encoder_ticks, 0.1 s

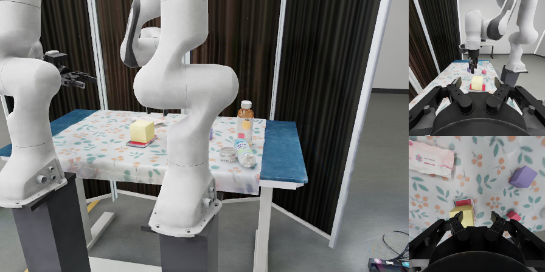R joints 17 8 15 -137 -4 144 2, 424 18 128, 0 -1 -100, -20 -98 1, 73. L joints -7 13 47 -135 -58 75 110, 384 287 246, 6 -97 -23, -100 -6 0, 85. Camera -744 -488 519, 90 23 -37, 25 -97 0
2244,2134,2220,494,2004,3682,2070,73,1974,2196,2577,516,1392,2903,3303,85

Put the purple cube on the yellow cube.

2217,2112,2202,477,2027,3680,2047,73,1974,2196,2577,516,1392,2903,3303,85
